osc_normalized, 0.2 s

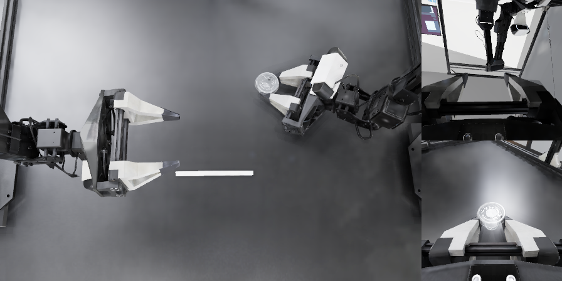R 170 -114 15, 41 84 -35, 90 -44 0, 32. L 11 61 210, 1 -100 3, 99 1 -11, 66. Camera -152 9 781, 27 -1 -96, -1 -100 0

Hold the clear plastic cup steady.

[-0.003, 0.003, 0.016, 0.000, 0.000, 0.000, 0.10, 0.000, 0.000, 0.000, 0.000, 0.000, 0.000, -1.00]
